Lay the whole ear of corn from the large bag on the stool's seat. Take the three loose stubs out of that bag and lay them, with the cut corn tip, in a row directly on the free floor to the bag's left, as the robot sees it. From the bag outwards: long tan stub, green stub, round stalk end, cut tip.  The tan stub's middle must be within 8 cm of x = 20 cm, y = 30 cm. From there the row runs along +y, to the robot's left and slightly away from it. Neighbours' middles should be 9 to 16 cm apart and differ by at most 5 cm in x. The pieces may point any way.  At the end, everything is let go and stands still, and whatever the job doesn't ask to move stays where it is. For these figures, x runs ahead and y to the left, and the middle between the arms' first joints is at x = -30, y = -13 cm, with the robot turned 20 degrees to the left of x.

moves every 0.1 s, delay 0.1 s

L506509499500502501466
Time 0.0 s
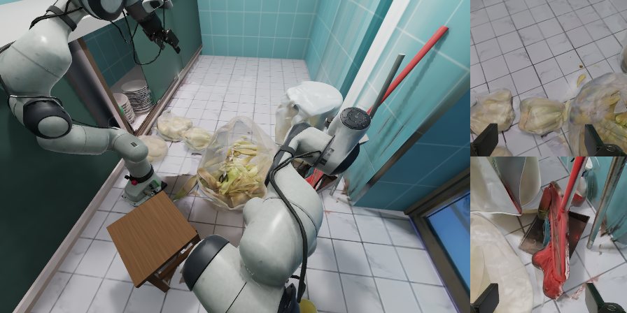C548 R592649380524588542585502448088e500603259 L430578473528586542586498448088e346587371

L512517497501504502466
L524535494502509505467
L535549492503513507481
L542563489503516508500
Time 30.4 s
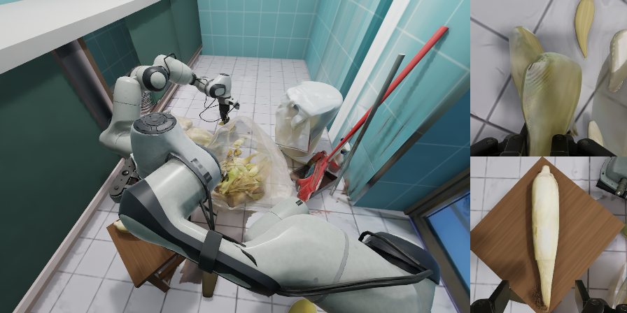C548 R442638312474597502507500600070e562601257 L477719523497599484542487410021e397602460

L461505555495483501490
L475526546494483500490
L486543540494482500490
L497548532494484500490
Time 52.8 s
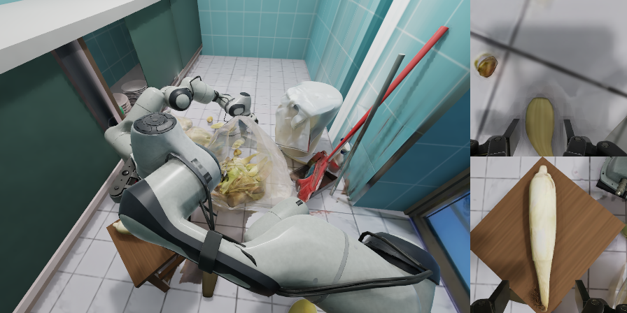C548 R442638312474597502507500600070e562601257 L515746515500600493526493404048e422628462

L505503502
L504502501
L504500501
L503499501
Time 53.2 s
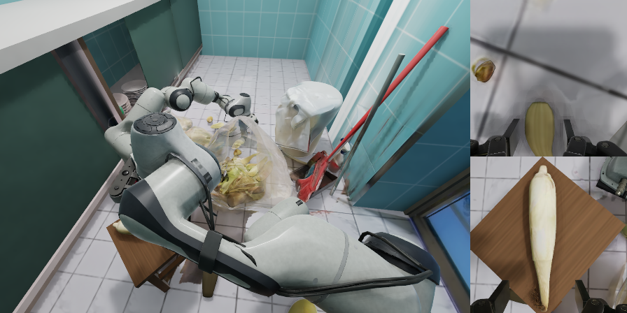C548 R442638312474597502507500600070e562601257 L516747516501600493525493403048e422628462

L502499501
hold
hold
L498500500
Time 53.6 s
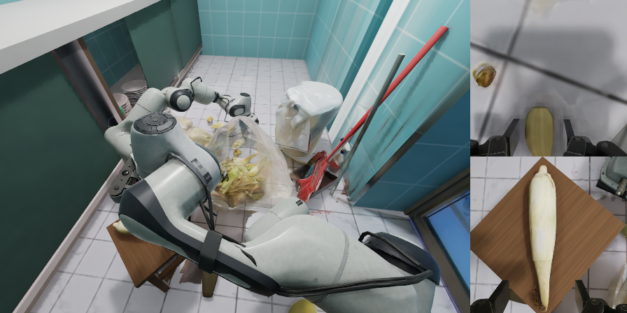C548 R442638312474597502507500600070e562601257 L517746516502600493525493403048e422629462

L498500499
L498500499
hold
hold
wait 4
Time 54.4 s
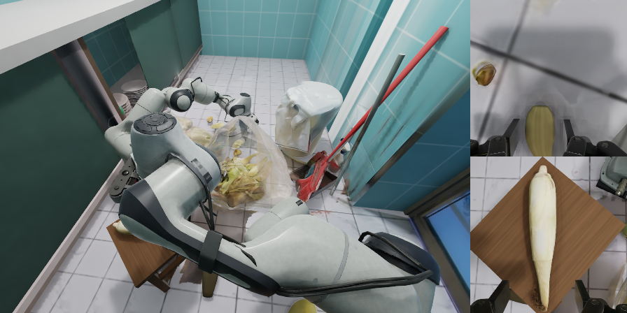C548 R442638312474597502507500600070e562601257 L516747516502600493525493403048e422629462

L500499500500500500460
L500499500500500500460
L500499500500500500460
L499500499500500500467
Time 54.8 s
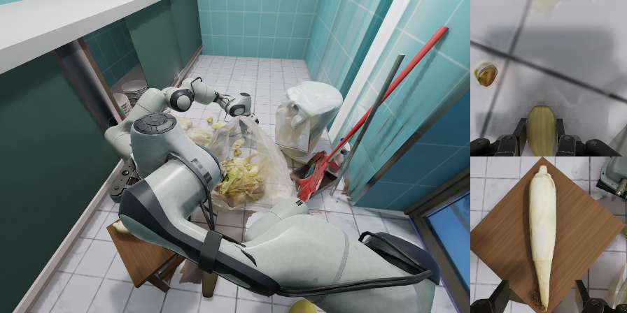C548 R442638312474597502507500600070e562601257 L516746516502600493525493403031e422629462

L499500499500500500471
L499500499500500500471
L499500499500500500471
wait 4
L499491500
L499481500
L495459502
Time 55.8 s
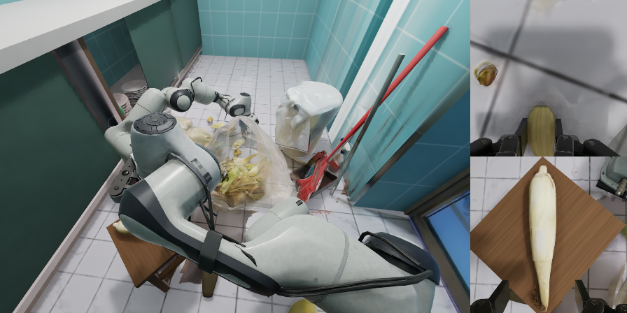C548 R442638312474597502507500600070e562601257 L516746516502600493525493403030e422628462

L491438505500498500490
L482426510500497501490
L473423515501495501490
L459438523501494501490
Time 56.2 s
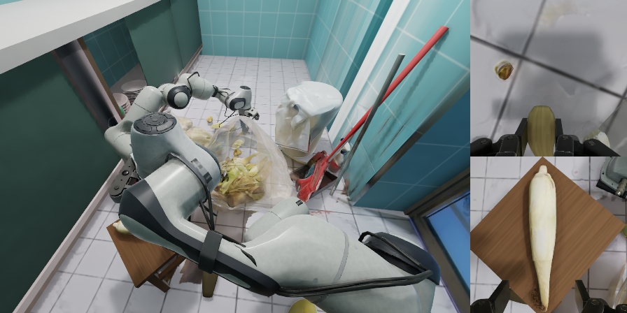C548 R442638312474597502507500600070e562601257 L516733519502600494527493404030e420623461

L448456529501494501490
L436476538500494501490
L428489546500494501490
L424494550500493501490
